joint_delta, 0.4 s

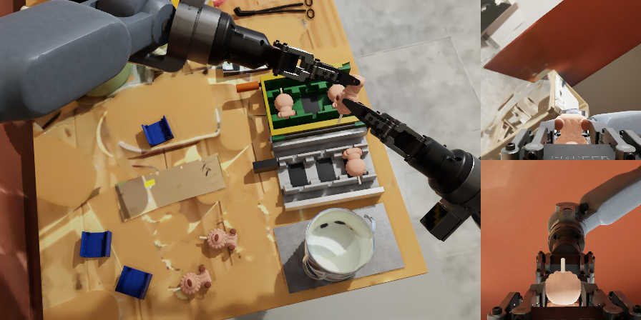R joints -148 -19 83 108 -41 -8 61, 459 -105 295, 41 83 38, -59 -7 80, 36. L joints 111 71 -59 -83 -147 25 63, 485 -105 314, -17 -94 -28, -61 -13 78, 35. Camera 158 -8 868, 35 8 -93, 3 -100 -7

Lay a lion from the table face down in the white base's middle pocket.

R499499501502500498498464 L499499500498500499500522
